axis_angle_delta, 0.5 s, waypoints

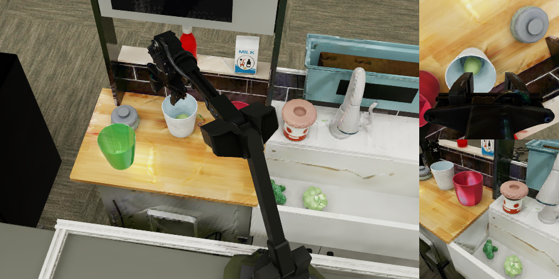R 344 268 262, 9 6 -99, 50 86 10, 40. Camera -338 68 1091, 57 9 -82, 16 -99 0

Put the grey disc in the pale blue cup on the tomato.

position: -0.9 7.6 -1.4; rotation: -0.12 -0.10 0.99 39.3; gripper: 4.0
